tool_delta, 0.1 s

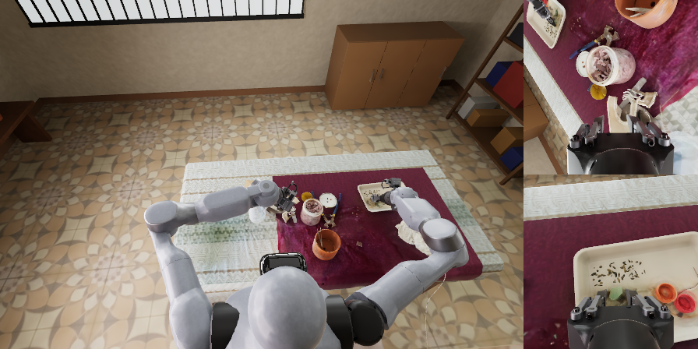R 599 1159 781, 1 83 55, 100 0 -3, 33. L 114 993 667, 35 82 45, -56 57 -60, 39. Camera 1173, -1 77 64, 100 1 0

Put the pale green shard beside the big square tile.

R500500500500500500498 L500500500500500500501
